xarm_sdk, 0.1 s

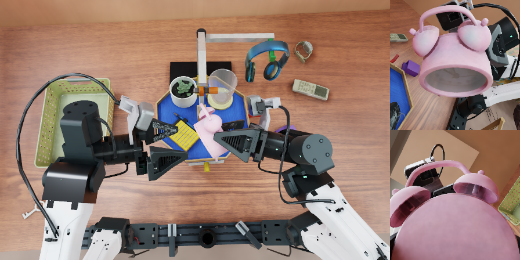R 210 -14 336, 21 97 15, 49 3 -87, 83. L 190 70 345, 15 -97 -19, -76 -24 60, 93. Camera 33 31 895, 32 0 -95, -2 -100 -1
right.set_servo_cartesian([209.9, -13.7, 336.4, -80.5, -28.0, -16.4])
right.set_gripper_position(753)
left.set_servo_cartesian([190.5, 70.5, 345.0, 107.6, -50.8, -4.9])
left.set_gripper_position(840)

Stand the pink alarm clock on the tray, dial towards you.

right.set_servo_cartesian([210.1, -13.8, 336.5, -80.5, -28.2, -16.6])
right.set_gripper_position(379)
left.set_servo_cartesian([191.4, 65.5, 343.6, 107.6, -50.7, -4.8])
left.set_gripper_position(849)
